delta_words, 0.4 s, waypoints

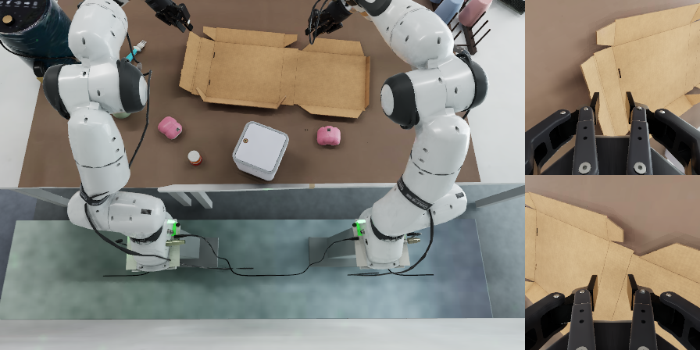R 177 1014 822, -58 82 -3, 81 57 15, 36. L -277 1008 839, 49 86 -12, 82 -51 -28, 36. Camera 1131, 0 96 27, 100 0 0

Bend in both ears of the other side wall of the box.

R left 6 down 34 away 43 tipaway 5 ccw 4 tipleft 5 close 1 L right 2 down 19 away 70 tipaway 6 cw 7 tipright 10 close 1
